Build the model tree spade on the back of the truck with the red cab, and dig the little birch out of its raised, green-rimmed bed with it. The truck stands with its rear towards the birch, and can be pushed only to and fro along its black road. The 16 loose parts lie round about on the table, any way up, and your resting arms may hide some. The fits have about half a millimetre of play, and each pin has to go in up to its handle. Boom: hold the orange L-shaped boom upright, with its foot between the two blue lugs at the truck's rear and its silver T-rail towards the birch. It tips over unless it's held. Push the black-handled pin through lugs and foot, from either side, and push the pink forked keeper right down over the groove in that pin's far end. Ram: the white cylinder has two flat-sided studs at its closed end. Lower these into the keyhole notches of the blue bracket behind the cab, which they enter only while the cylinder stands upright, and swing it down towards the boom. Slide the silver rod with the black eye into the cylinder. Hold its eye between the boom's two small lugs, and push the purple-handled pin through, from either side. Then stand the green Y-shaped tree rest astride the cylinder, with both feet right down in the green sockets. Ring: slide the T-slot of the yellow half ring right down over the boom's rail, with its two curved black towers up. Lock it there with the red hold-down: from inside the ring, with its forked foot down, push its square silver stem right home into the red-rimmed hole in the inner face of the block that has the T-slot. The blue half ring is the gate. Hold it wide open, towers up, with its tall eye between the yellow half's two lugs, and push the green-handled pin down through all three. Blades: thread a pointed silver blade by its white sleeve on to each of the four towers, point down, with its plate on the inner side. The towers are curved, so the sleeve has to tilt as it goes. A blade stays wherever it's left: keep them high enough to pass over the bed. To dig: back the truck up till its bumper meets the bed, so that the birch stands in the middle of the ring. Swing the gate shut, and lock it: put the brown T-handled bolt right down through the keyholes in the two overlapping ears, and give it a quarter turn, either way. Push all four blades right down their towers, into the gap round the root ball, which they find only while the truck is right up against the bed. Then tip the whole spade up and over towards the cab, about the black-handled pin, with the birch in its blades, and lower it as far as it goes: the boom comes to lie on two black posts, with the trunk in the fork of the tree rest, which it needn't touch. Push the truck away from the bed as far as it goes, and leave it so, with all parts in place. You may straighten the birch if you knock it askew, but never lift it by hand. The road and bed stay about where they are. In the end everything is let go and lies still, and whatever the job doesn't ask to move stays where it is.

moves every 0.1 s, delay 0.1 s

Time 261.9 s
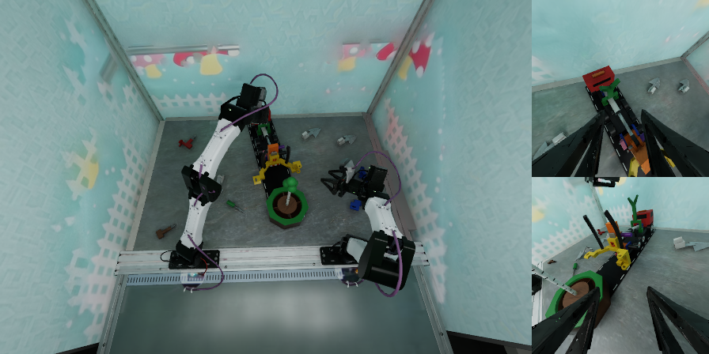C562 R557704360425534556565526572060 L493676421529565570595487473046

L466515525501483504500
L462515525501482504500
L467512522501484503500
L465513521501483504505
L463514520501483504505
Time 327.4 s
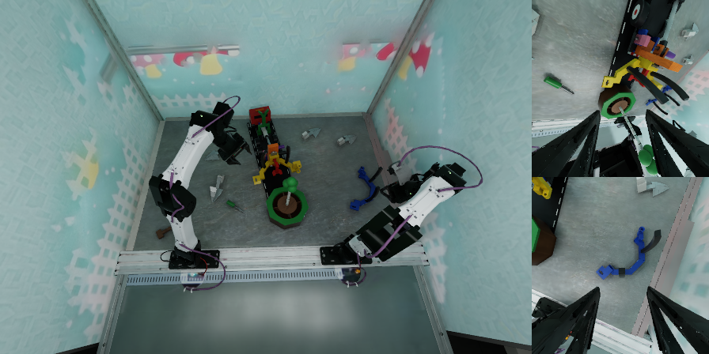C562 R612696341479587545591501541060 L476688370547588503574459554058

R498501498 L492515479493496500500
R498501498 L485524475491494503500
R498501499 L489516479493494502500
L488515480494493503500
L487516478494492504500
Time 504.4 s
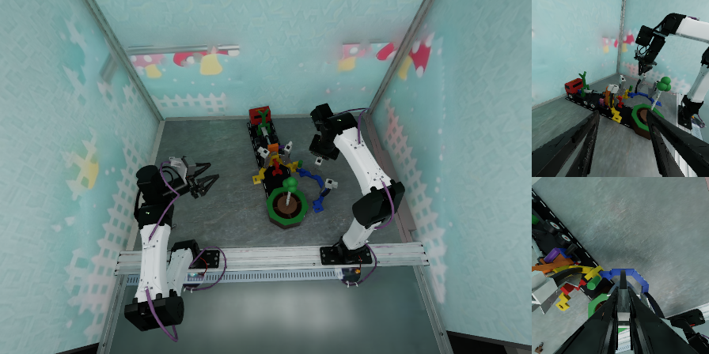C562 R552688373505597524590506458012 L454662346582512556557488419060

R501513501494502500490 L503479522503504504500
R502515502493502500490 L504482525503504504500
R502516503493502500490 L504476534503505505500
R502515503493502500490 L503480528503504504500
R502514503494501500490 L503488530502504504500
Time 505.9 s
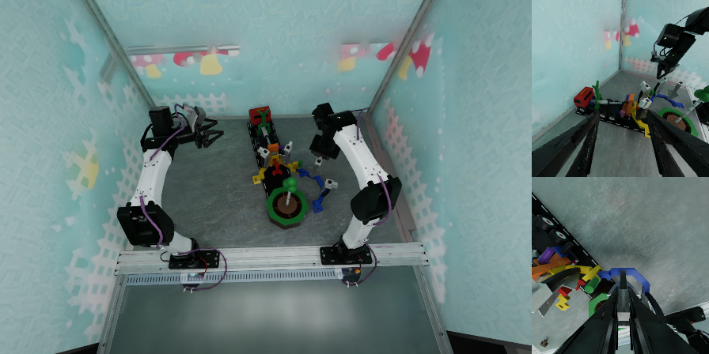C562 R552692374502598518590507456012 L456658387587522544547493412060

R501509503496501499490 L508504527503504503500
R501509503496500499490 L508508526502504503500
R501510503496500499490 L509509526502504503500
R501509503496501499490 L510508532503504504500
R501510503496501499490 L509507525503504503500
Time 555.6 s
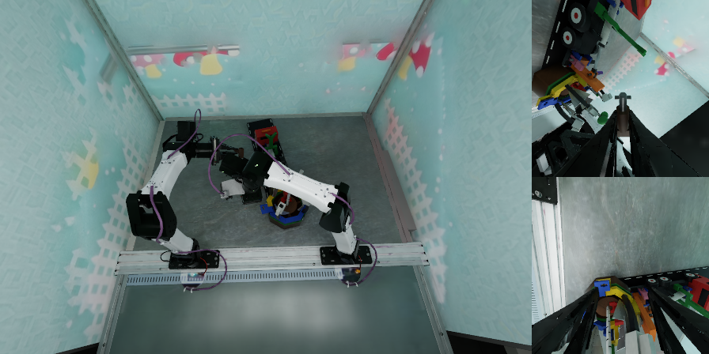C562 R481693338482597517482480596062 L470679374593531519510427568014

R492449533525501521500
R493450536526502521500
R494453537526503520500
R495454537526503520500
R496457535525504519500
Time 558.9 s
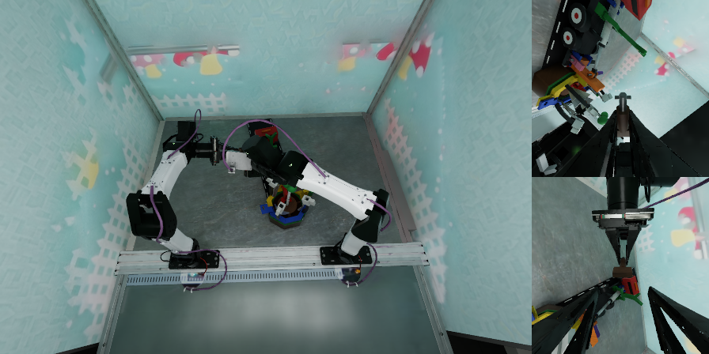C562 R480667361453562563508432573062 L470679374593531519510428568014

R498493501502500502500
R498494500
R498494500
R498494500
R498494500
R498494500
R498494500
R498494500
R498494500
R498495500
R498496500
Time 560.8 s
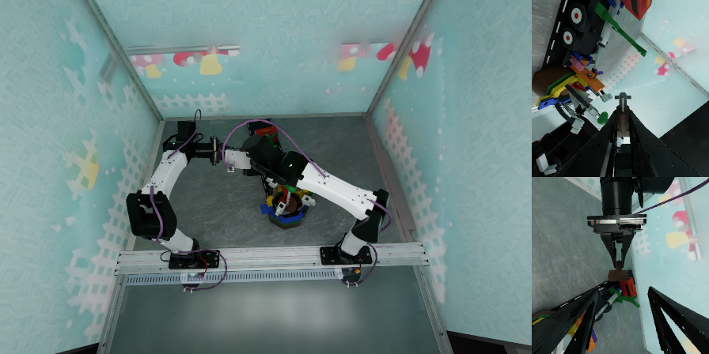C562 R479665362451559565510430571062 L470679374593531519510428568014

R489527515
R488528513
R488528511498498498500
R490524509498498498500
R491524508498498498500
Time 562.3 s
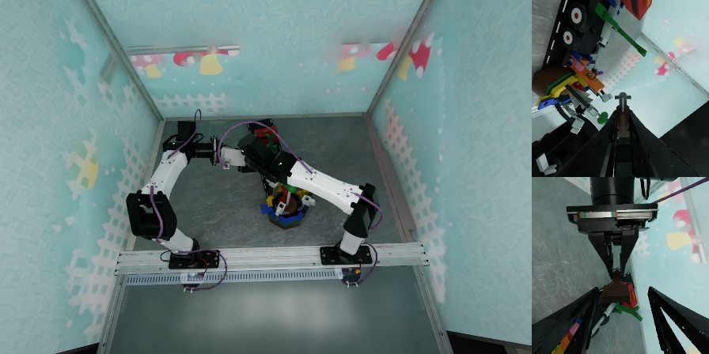C562 R474672370451556567512428569062 L470679374593531519510428568014

R496515503497499498500
R496515503497499498500
R496515503497499498500
R496514503497499498500
R496514502497499498500
R496514503497499498500
R496514503498499498500
R496514502497499498500
R496514502497499498500
R496514502497498498500
R496514502497498498500
R496514502497498498500
R496514503497499498500
R496514502497499499500
R497513502
R497509501
R498509501
R498509501
R498509502
R498509501
R498509501
R498509501
R498509501
R498509501
R498509501
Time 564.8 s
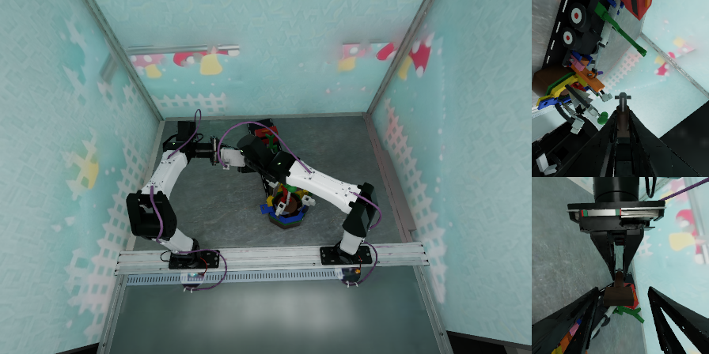C562 R474673370450557566511429569062 L470679374593531519510428568014

R499508501
R499507501
R500505500
R501503500
R501502500
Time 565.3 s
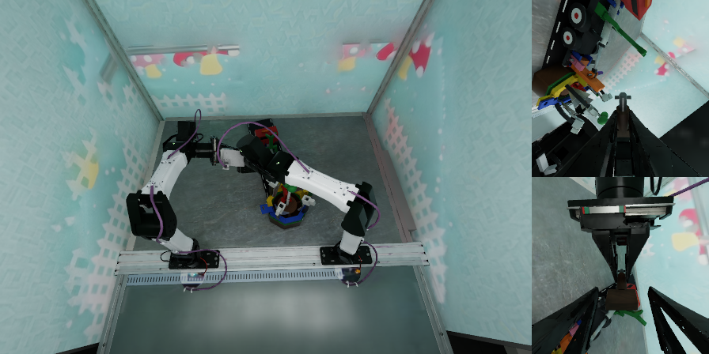C562 R473675371450558565510430570062 L470679374593531519510428568014

R501502500500500499460
R501502500500500499460
R501502499500500499460
R501501500500501499466
R501501500500501499466
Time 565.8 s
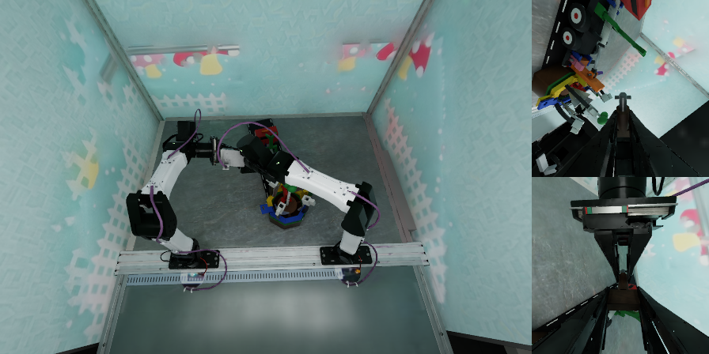C562 R473675370450558564510430571035 L470679374593531519510427568014

R501501500500501499467
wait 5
L500499500
L500499500499500500526
L500499500499500500526
L500499500499500500523
R500497499
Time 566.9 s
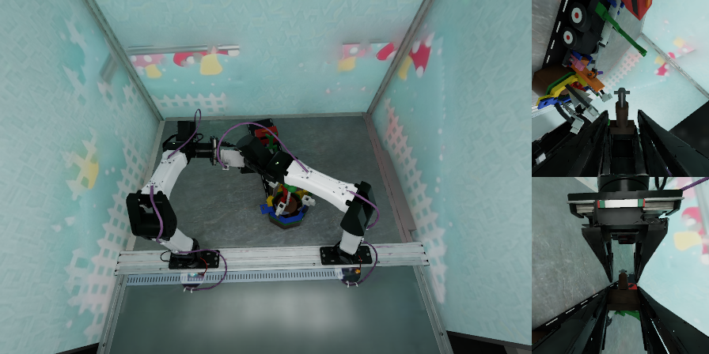C562 R473676371451559565510430571035 L470679374593531519510428569037

R500493498
R499492498
R499492498501499503490
R499492498501499503490
R499492499501499503490
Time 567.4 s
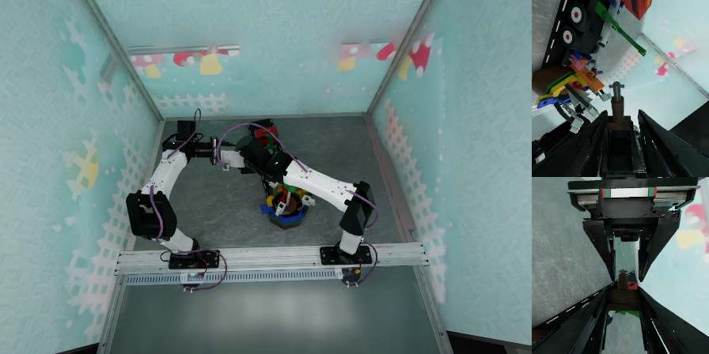C562 R473678371453560565509430571035 L470679374593531519510428569039

R499492498501499503490 L493498499
R499492498501499503490 L487496498
R498492498501499503490 L479493496
R499492498501499503490 L473492494
R500493499497499500490 L468491492503501500500
R502495500494499497490 L465490489505503501500
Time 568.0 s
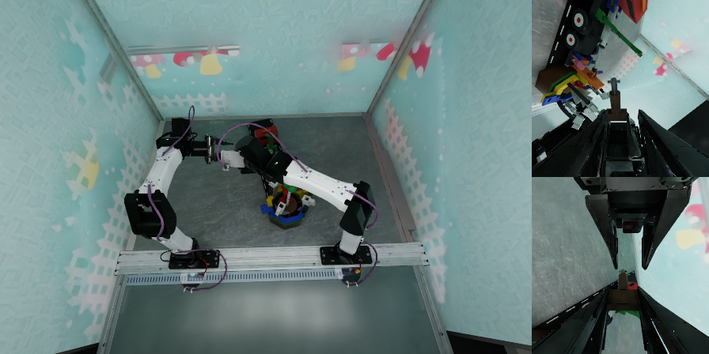C562 R473678371453560565509430571035 L464676375593532520510428568039

R505495499488499493490 L472493487511506502500
R509498497482498490490 L480496486517509504500
R517499489477497488490 L491502485521511504500
R523501480474495486490 L496503487525511505500
R523502462472492486490 L498504491526511504500
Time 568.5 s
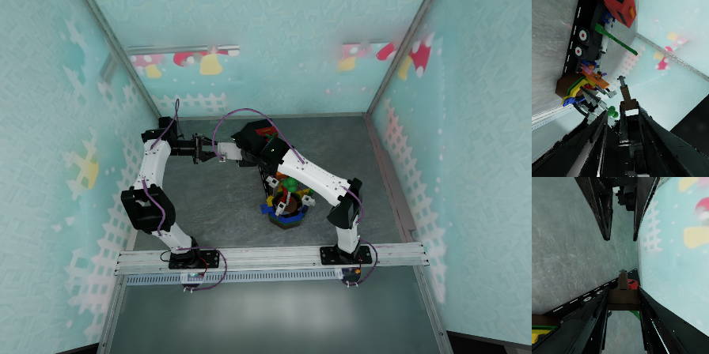C562 R474673373458570557503438578035 L455674373592533519518418555039

R521502448471490486490 L497505494527510504500
R518507451476491489490 L498505495521507503500
R513517447477491489490 L498506496518506503500
R508525443478492489490 L499508495517506502505
R499523439479492491490 L499509496518506503500
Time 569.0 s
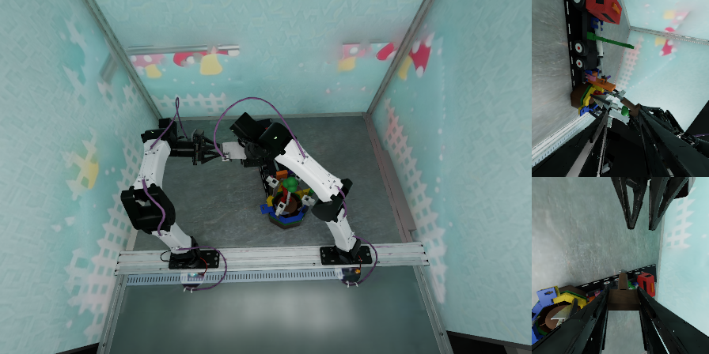C562 R479672363465586537491457590035 L455675372592533519527408529039

R498526442480494491490 L499510496519506503505
R504531447480497490490 L500509496520507503500
R509533455482499488490 L500508496521507503500
R518536459483500486490 L501508496523507504500
R523529460485501487490 L501510496524507504500
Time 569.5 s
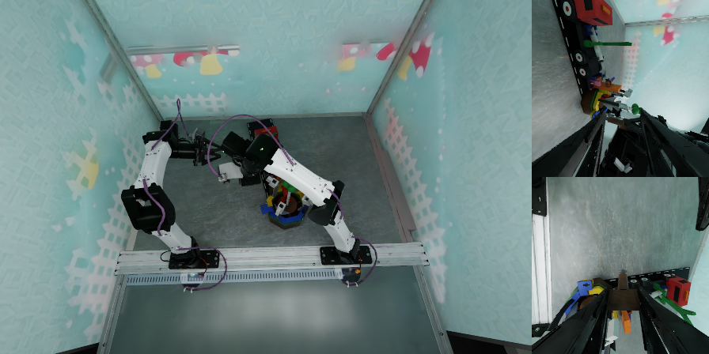C562 R479684346477596518482477596035 L455678371593533518532406508044

R522521466487501490490 L501508496521506504500
R525513469489501492490 L502506495524507505505
R527507470490501494490 L502505495527508505505
R528506471491500494490 L503507494530509506505
R524504473492500495490 L503509494531510507500
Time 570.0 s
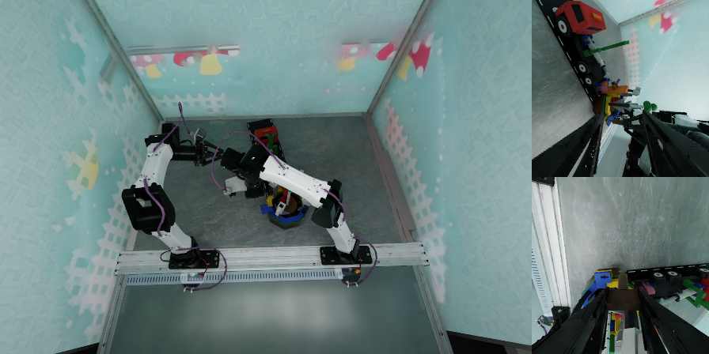C562 R486696339494600507481492598035 L455681372593533519536408487049

R516500478494499498490 L504509494532510507500
R512498482494500499490 L505509493533511507500
R510495484495500501490 L506510493533511508505
R509494485495500501490 L506509493533511508505
R508493485495499501490 L506510494533510508505
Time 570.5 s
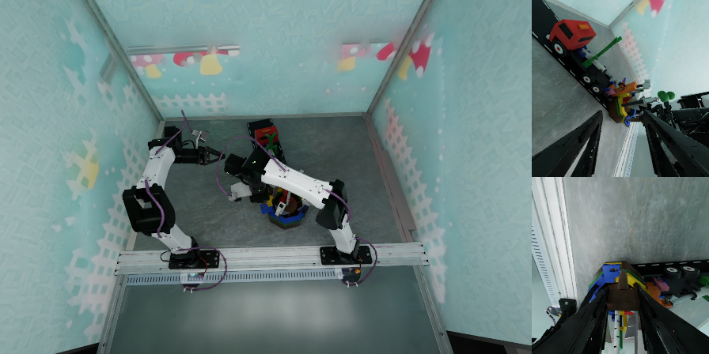C562 R491700335502600503481497598035 L456685371593532519537419454052

R506492487496499502490 L505511494533510508500
R506491487496499502490 L504512494533510508500
R506491487496499502490 L504511495533510509500
R506491487496499502490 L504512494533510509500
R506491487496499502490 L505512493533510509500
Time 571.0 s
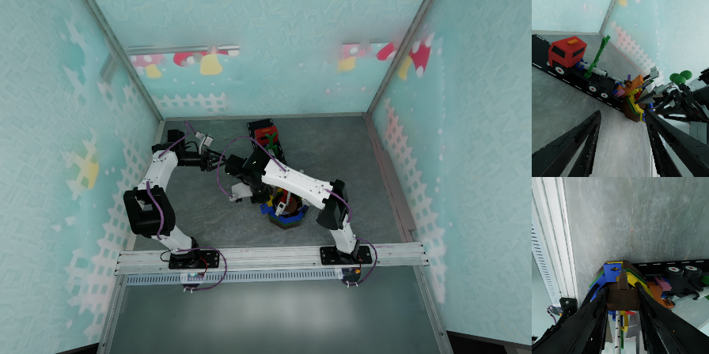C562 R492701335503600503481498598035 L458688370593532518534442426056

R506491487496499502490 L505512493533510509500
R505491488497499502490 L504512494532509509500
R503494491497500501490 L503510495525507507500
R503499494 L502510495523506507500
R502503496 L502510495523506507500
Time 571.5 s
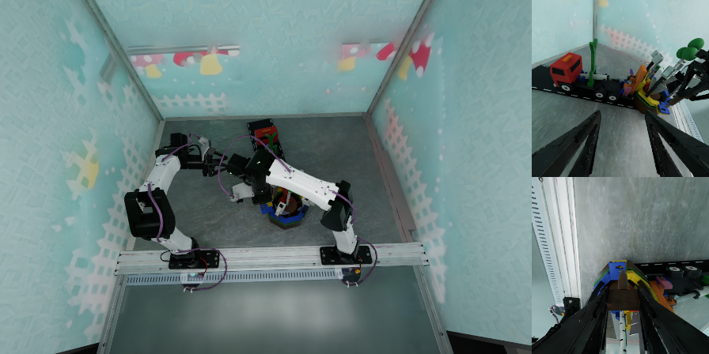C562 R493698332499600501481499598035 L459692369593532518527473408056

R502504497 L503510494522506507500
R502504498 L503509494521506507500
R502504498 L502507495518505506500
R502504498 L502507495515503506500
R502504498 L501507495510502505500
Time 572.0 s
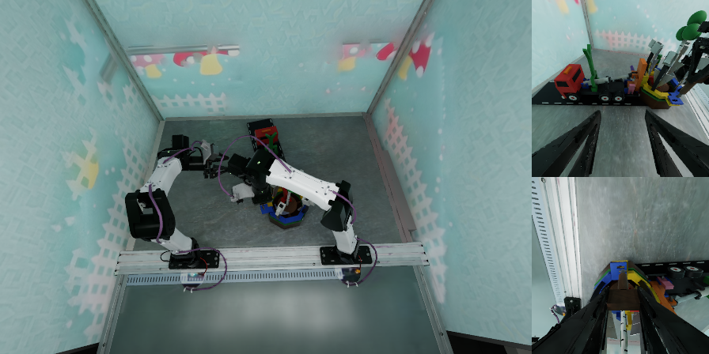C562 R493697332499600500480499598035 L460693369593532518522493403056

R502504498 L501506494506501504500
R502504498 L500504495504500503500
R502504499 L500504496503500503500
R501503499 L500505496502500503500
R500503500 L500505495502500503500
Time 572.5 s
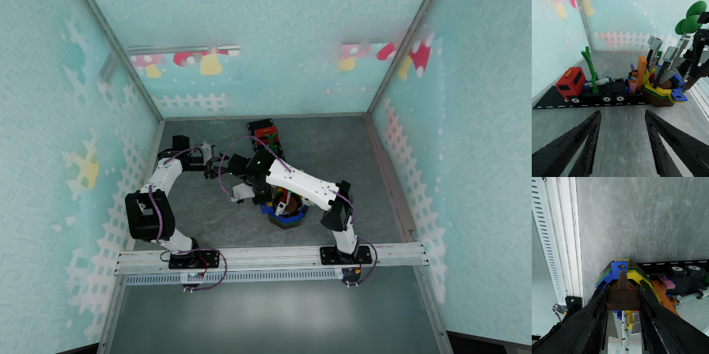C562 R494697331500600500481500598035 L461694369593532519520501402056

R500503500 L500505495502499503500
R500503500 L500505495501499503500
R499503500 L500505495501499503500
R499503500 L500505495
R499504500 L500504495
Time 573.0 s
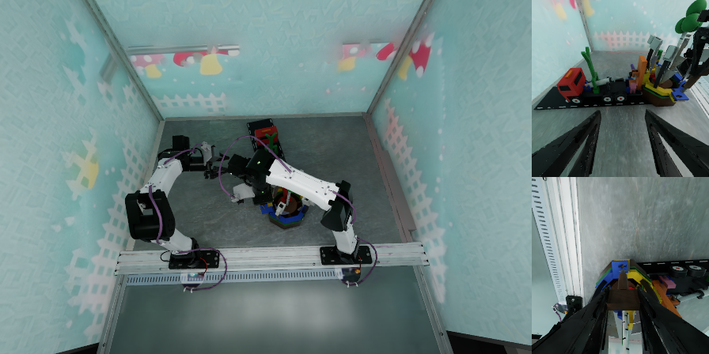C562 R494697331500600500481500598035 L460694369593532519520502402056

R499503500 L500504495
R499503500 L500504495
R499503500 L500504496
R499503500 L500504496
R499503501 L500504497
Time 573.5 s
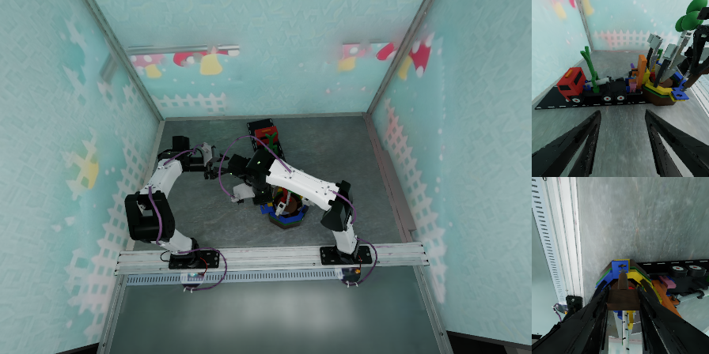C562 R494697331500600500481500598035 L460694368592533519520502402056

R499503500 L500503497
R499503501 L500503497
R499503501 L500503497
R499503501 L500503497
R499503501 L500503497
R499503501 L500503497
R499503501 L500502498
R499503501
R499503501
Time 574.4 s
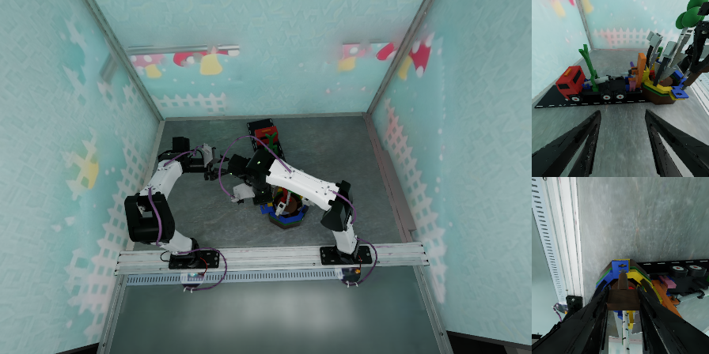C562 R494697331500600499481501598035 L460695368592534520520503402056

R499503500
R499503500
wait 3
R500503499501499501490
R500506499502499502490
R499508498503499502490
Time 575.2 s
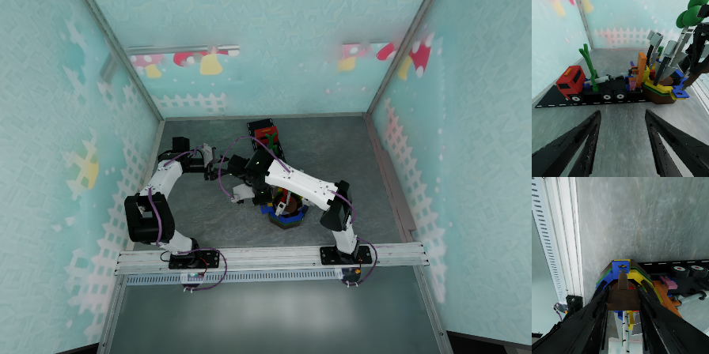C562 R494698331501600499481501598035 L460695368592534520520503402056

R497503499504499505490
R495495501505499507490
R495494502505499506490
R495494503504500505490
R496494503504500505490
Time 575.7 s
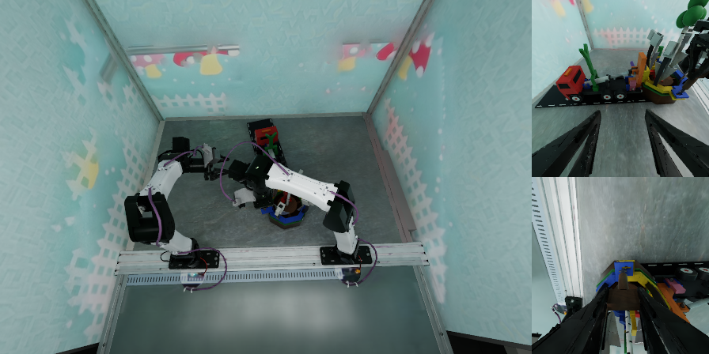C562 R495703330503600499480502598035 L460695368592534520520503402056

R496494503504500505490
R496494503504500504490
R496494504503500504490
R496494504503500504490
R496493504503500504490
R496494504503500504490
R496494504503500504490
R496494504503500504490
R496494504503500504490
R496494504503500504490
R496494503503500504490
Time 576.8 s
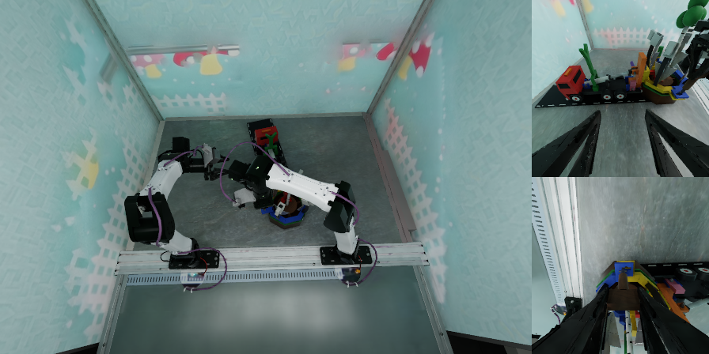C562 R495703330502600499480501598035 L460695368592534520520503402056

R497494503503500504490
R499494502502500502490
R502495500
R503496500
R503496500
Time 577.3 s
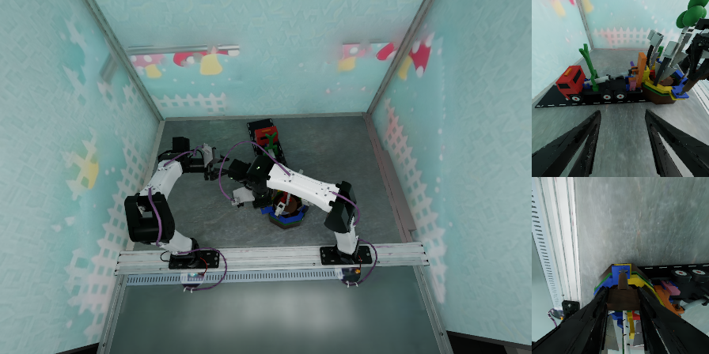C562 R493702330498600501480499598035 L460695368592534520520503402056

R503496500
R503496500
R503496500
R503496500
R503496500
R503497500
R503499500
R503503501
R503503500
R503504500
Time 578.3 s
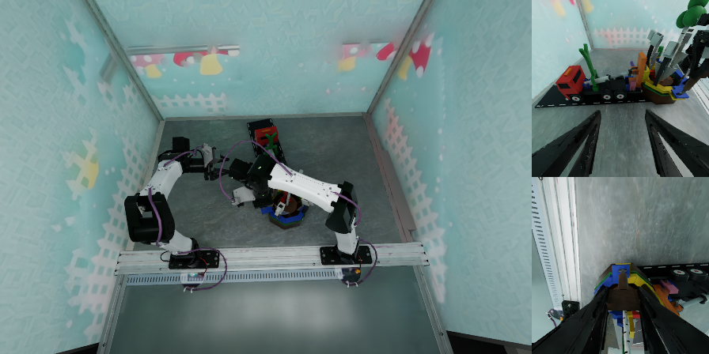C562 R493701330497600501480498598035 L460695368592534520520503402056

R502504501
R502504501
R502504501
R502504501
R502504501
R502504501
R501503501
hold
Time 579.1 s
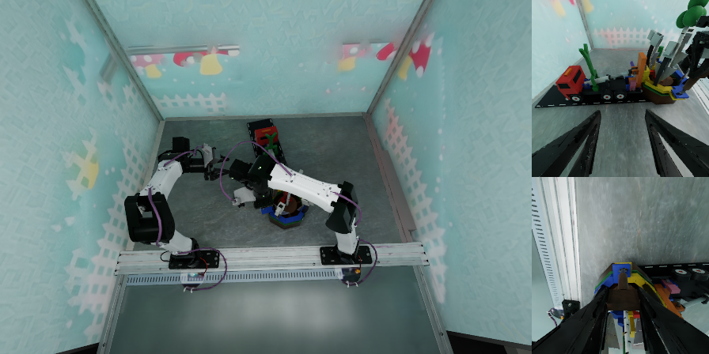C562 R494702330498600501480499598035 L460695368592534520520503402056

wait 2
R499503501
R498506501
R498508500
R497509500
R497506501
